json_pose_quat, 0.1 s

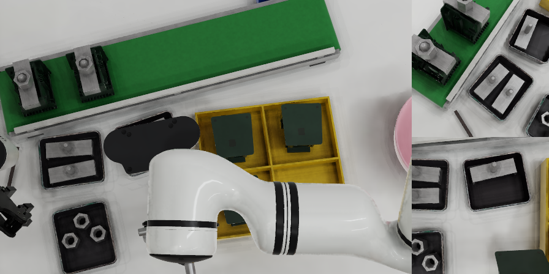R 268 44 81, 8 1 -100, 1 -100 -1, 50. L 339 239 117, 14 -20 -97, -82 -57 0, 24. Camera 166 35 950, 23 -5 -97, -22 -97 0
{"right": {"position": [0.268, 0.044, 0.081], "rotation": [0.003, -0.999, -0.007, -0.041], "gripper": 0.050}, "left": {"position": [0.339, 0.239, 0.117], "rotation": [0.057, 0.879, -0.460, 0.108], "gripper": 0.024}}

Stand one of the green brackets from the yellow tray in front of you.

{"right": {"position": [0.266, 0.052, 0.057], "rotation": [-0.002, -1.000, 0.003, -0.028], "gripper": 0.047}, "left": {"rotation": [0.057, 0.879, -0.461, 0.109]}}
